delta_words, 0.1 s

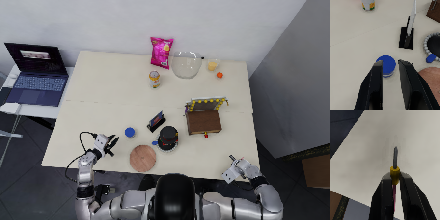R 369 947 97, 14 99 9, -64 2 77, 9. L -228 826 218, 53 42 74, 81 0 -58, 17. Camera 1001, 1 92 40, 100 -1 0

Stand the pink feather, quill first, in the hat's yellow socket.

R left 14 up 20 away 24 tipaway 6 ccw 5 tipleft 2 close 9 L right 0 tipaway 0 open 2
